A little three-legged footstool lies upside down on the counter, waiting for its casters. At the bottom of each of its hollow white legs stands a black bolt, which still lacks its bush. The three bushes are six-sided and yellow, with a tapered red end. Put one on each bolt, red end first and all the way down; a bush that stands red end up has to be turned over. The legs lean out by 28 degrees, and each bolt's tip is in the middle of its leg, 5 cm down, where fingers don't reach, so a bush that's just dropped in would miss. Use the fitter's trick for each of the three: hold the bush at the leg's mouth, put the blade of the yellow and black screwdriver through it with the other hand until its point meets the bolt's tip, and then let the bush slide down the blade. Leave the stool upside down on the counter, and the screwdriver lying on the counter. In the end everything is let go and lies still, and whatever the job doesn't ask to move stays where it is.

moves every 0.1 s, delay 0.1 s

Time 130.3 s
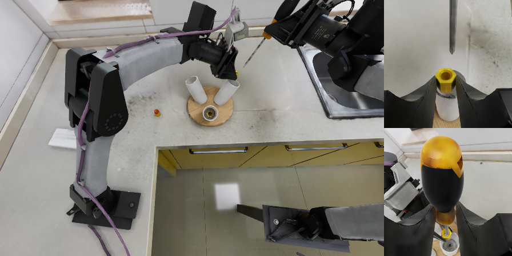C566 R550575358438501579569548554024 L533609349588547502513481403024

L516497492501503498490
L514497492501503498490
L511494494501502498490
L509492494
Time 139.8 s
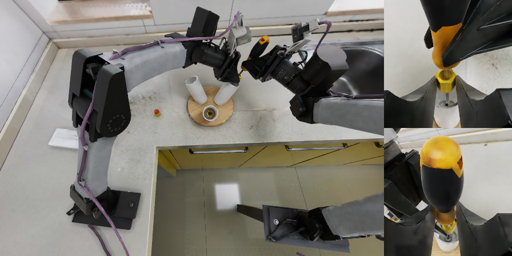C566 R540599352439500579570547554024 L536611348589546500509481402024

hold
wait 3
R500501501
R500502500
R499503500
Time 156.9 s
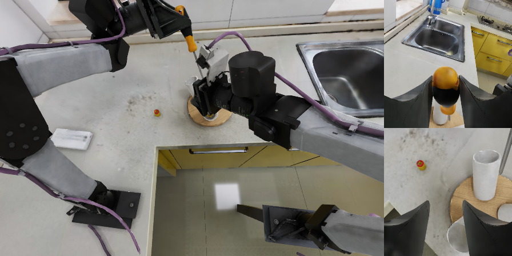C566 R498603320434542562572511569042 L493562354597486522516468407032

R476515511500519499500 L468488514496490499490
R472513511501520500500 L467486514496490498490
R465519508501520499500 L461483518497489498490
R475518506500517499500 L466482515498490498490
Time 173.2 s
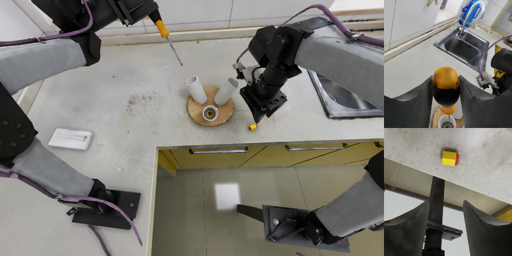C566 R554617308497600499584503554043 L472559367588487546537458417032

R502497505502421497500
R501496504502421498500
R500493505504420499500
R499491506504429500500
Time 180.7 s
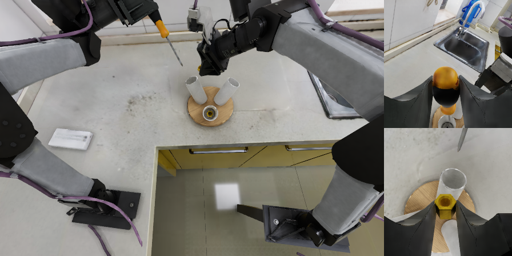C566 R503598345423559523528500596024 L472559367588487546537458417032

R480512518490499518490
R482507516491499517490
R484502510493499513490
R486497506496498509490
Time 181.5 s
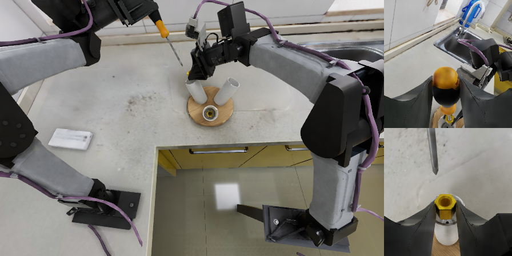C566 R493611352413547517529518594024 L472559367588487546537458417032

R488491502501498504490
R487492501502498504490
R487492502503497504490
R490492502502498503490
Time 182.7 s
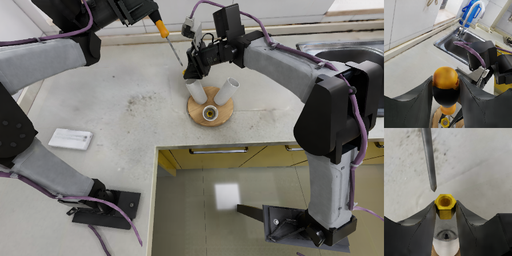C566 R489611353411543517527518595024 L472559367588487546537458417032

hold
hold
hold
hold
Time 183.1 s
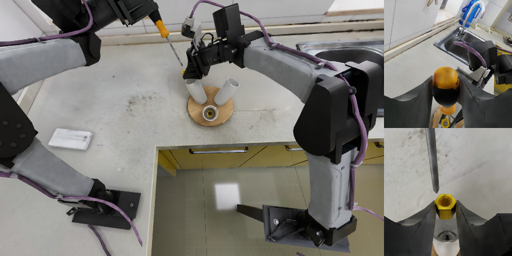C566 R489611353411542516526518595024 L472559367588487546537458417032

hold
R503500500 L502502501500500501490
R505501501500501500490 L504504501501500502490
R507503500499501501490 L507507501502500503490
R509506499 L509508500503500503490
R510508496497502500490 L508508501503500502490
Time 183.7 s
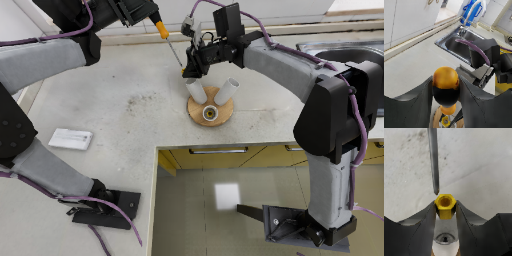C566 R488610353410541517525517595024 L472560367588488547538458418032

R511507497497502500490 L508510500
R511503498497502500490 L509513498
R510499498 L509516498
R510498498 L509515498
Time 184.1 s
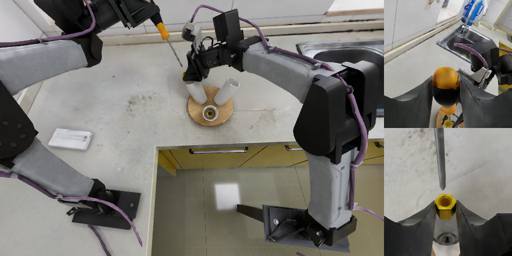C566 R488613352410541516525519595024 L472561367588488547539461417032

R510498498 L509513499
R509497499 L508513499
R509496499 L507511500
R509496499 L507510500
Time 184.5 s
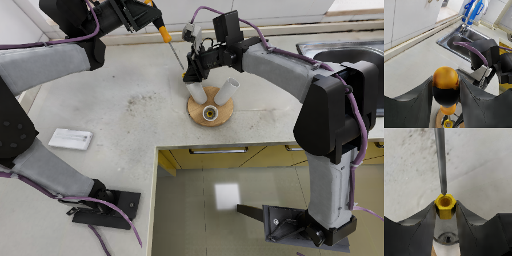C566 R488614352410541515525520595024 L473563366588488547539461417032

R508494500 L507509500
R506490502 L507509500
R504491501 L506509500
R502495500 L506508500
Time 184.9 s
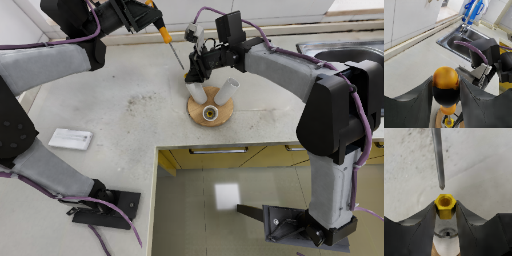C566 R490614352410541516526521594024 L473564366588488547539461417032

L505508501
L503505501
R500502499 L501503501
hold
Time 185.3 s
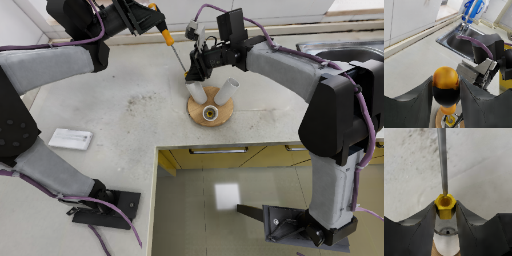C566 R491612352410541516526520594024 L475566366588488546539460417032

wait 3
L500500499
L501500498
L502502497
L504503497
L503502497
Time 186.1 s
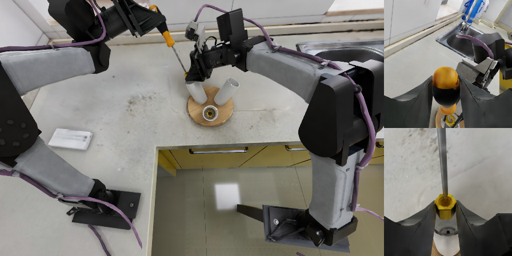C566 R491613352410541516526520594024 L475567366588489546539460417032

L503502498
L502503498
L502505498
L503506498
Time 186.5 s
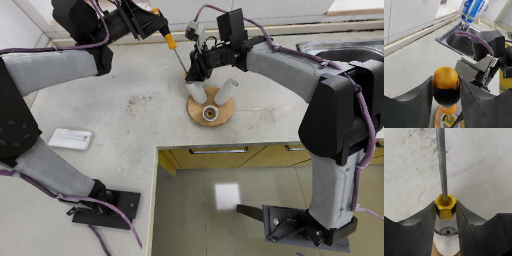C566 R491613352410541516526520594024 L476568365588488546539460417032

L503507498
L503507498
L503508498
L503507499
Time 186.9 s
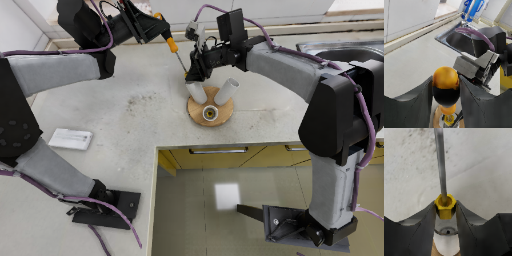C566 R491613352410541516526520594024 L478571364588488546539461417032

L503507499
L502507499
L503507498
L503507498
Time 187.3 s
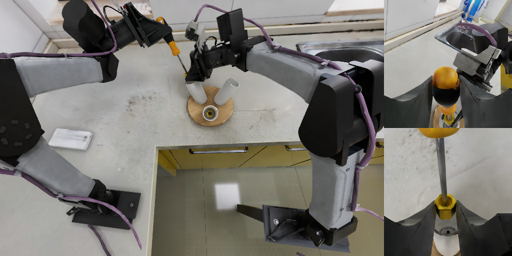C566 R491613352410541516526520594024 L479573364588488546539461417032

L503507498
L503507499
L502507499
L503507499
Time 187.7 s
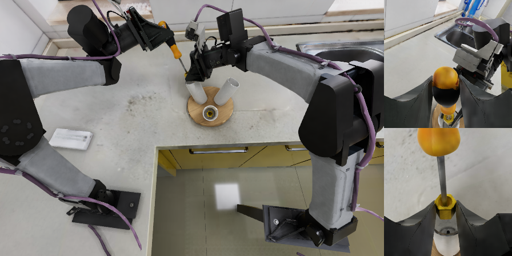C566 R491613352410541516526520594024 L480575363588488546539461417032

L503507498
L503507498
L503507499
L503507499
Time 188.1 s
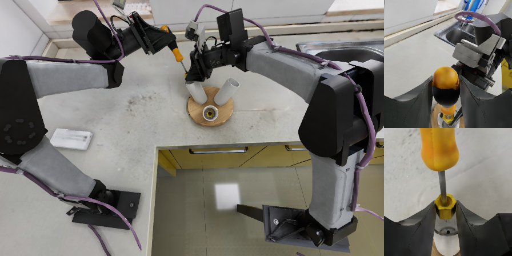C566 R491613352410541516526520594024 L481578362588488546539461417032

L503507499
L503507498
L503508498
L503507498
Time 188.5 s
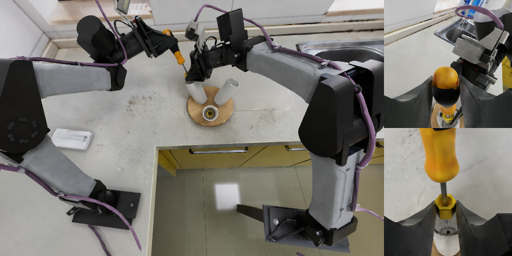C566 R491613352410541516526520594024 L482580361588488546539461417032

L503507499
L503507499
L502506499
L502506499
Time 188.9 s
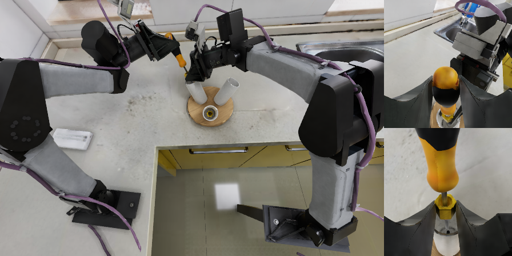C566 R491613352410541516526520594024 L483583361588488546539461417032

L502505499
L501503499
hold
hold
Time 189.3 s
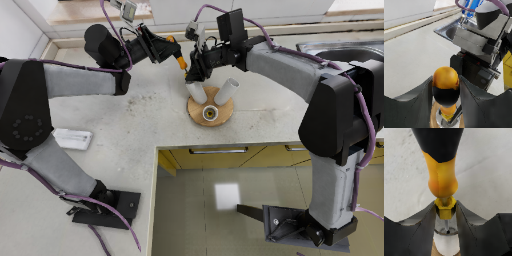C566 R491613352410541516526520594024 L484584360588488546539460417032

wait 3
L500500500
L501502500
L502503500
L502504500
L502505499
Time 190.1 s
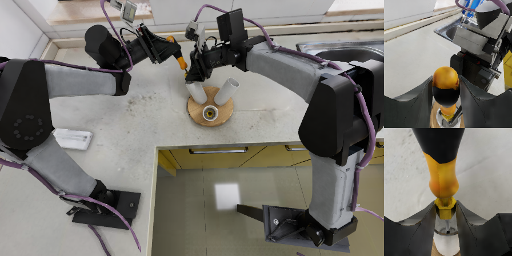C566 R491613352410541516526520594024 L484584360588488546539461417032

L502503499
L502503500
L501502500
L501502500
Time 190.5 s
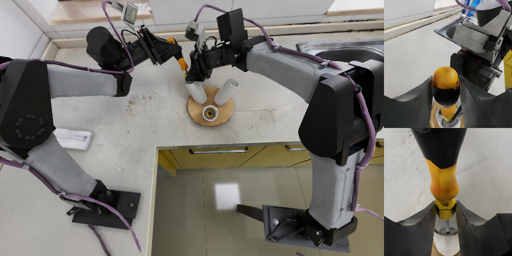C566 R491613352410541516526520594024 L484585360588488547539461417032

R500500501500500501515 L501502500
R500500501500500501515 L501502500
R499500500500500500513 L501502499
L501502499
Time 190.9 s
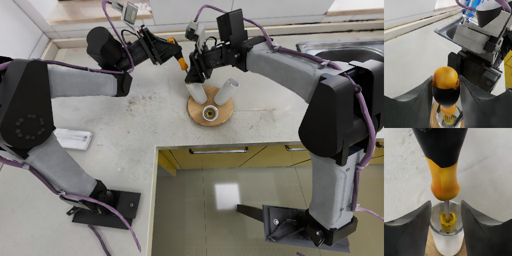C566 R491613352410541516526520594038 L484585360588488547539461417032

L501502499
L501502499
L501502499
L501502499
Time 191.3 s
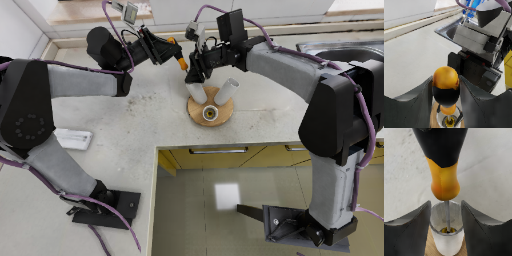C566 R491613352410541516526520594038 L484585360588488547539461417032

L501502499
L499500500
L497499501
L497498501
L497497501
L497497502
L497497502
L497497502
L497497502
L497497502
L497497502
L497497502
L499497500
L499496500
L499497500
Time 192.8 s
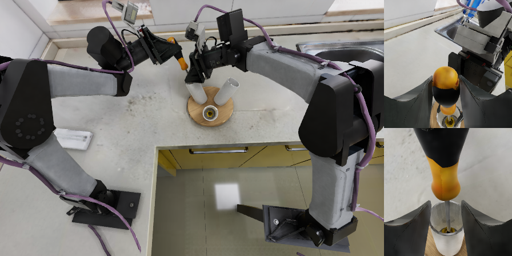C566 R491613352410541516527520594038 L484585361587488547539460417032

L499497499
L500497499
L500497499
L500497500
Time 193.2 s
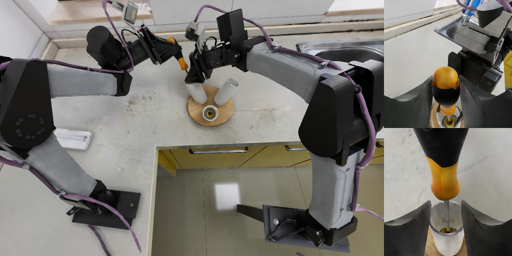C566 R491613352410541516527520594038 L484585360588489547539460417032

L500497500
L499497500
L499497501
L499497501
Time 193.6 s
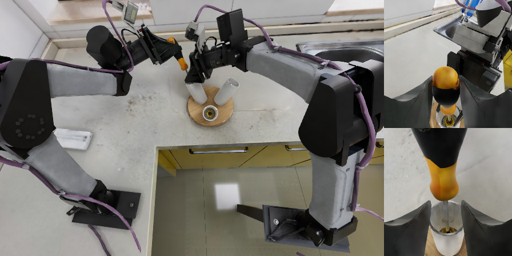C566 R491613352410541516527520594038 L484585360588489546538461417032

L499498501
L499498501
L499498501
L499498501
L499498501
L499498501
L500498501
R504498499 L498494502
R508496499 L496490503
R517487496 L492481505
R527478494 L489472507
R534466492 L488464507503499500490
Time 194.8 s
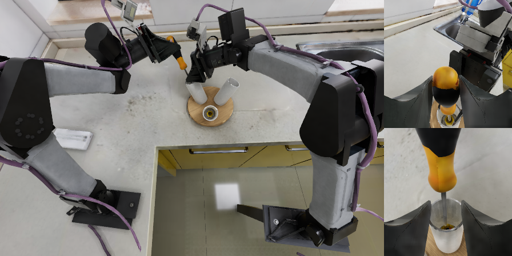C566 R493612352411542517528521594038 L483585362588490546539458418032

R534460489503498502500 L488457505505499499490
R526466488503497502500 L487451504505500499490
R519476488502496501500 L485450505504500500490
R509490489500496501500 L484463503502500504490
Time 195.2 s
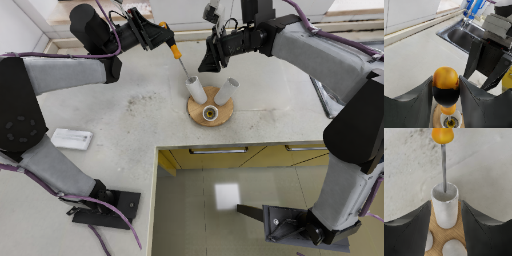C566 R504600351411541520530520593038 L479575366587491548540457419032

R503496493500497501500 L486475499501500509490
R501496494501497501500 L489495493499501515490
R501497494 L491507490501502519490
R501497494 L493513490503503522490
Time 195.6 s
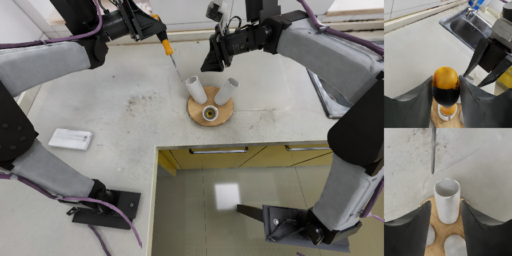C566 R505599350411542519529520594038 L474575366587507548544449426032

R501497494 L493516492505504523490
R501497495 L492515494506504524490
R502499496 L492516497506504525490
R501502497 L492520500505503525490
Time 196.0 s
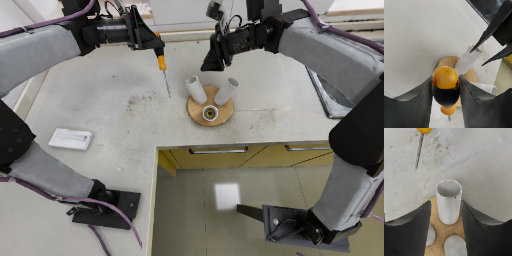C566 R505597350410540518527519594038 L471584361585533542553449432032

R501504498 L492527502503503525490
R501505498 L493538502499503526490
R501504499 L494544501496504526490
R500503499 L493544500495504526490
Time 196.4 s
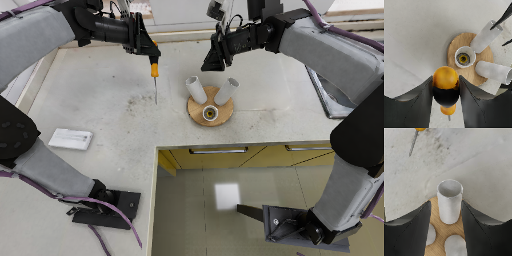C566 R505597349410540517526519595038 L466591358574555538564459434032

R500502500 L492541500495504526490
R500502500 L492540499494503526490
L492541499493503525490
L492542497492503525490
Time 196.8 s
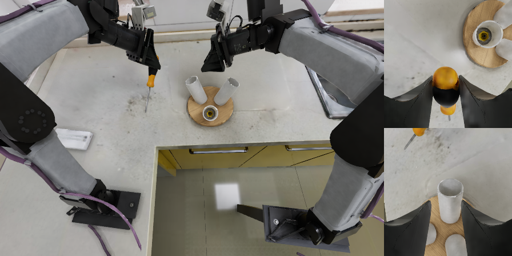C566 R505598349410541517526519594038 L463603357558576529572469438032

L491543496491503525490
L490543495490503526490
L490542495490503526490
L489542495490503526490
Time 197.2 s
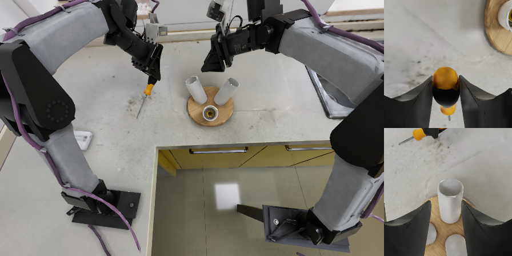C566 R505598349410541517526519594038 L460614354538591518577479440032

L489541494490502526490
L488540494490502525490
L489537494490502523490
L491530495492502519490
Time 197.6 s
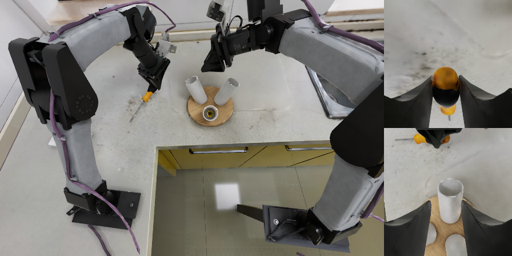C566 R505598349410541517526519594038 L457626352515599506580491441032

L494525496495501514490
L497521497497501511490
L498519495497501509490
L499518495496502507490
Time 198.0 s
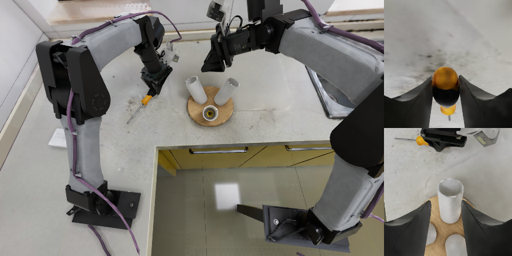C566 R505598349410541517526519594038 L455632352503600501581498441032

L500518494496502506490
L501515495497502505490
L502515494497502504490
L502516495497502504490
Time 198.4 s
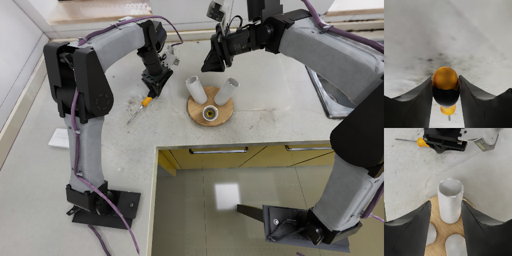C566 R505598349410541517526519594038 L454635352500600500581500441032

L503519495497502503490
L503518495497502503490
L502515493497502503490
L502513492497502503490
